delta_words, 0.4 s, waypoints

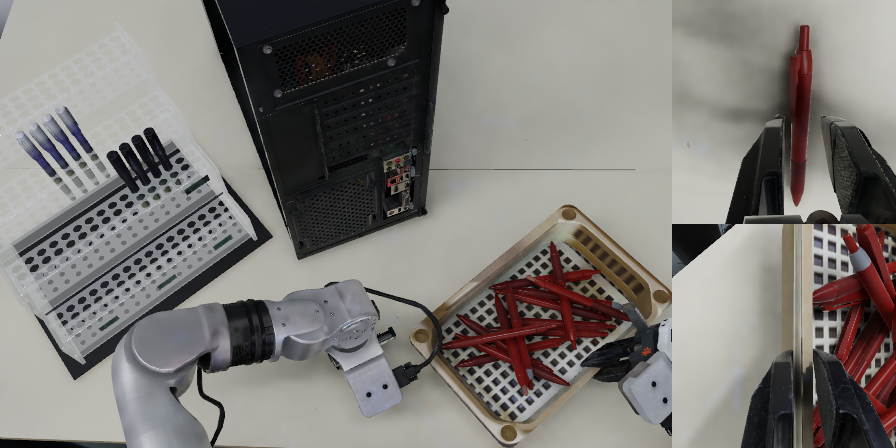R 242 792 207, -65 76 1, -55 -48 69, 9. L -39 845 240, -1 100 1, -90 -1 -43, 21. Camera 868, -6 89 45, 100 7 0

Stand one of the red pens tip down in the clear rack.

R right 1 tipaway 0 close 9 L right 2 down 12 near 2 tipaway 0 open 1
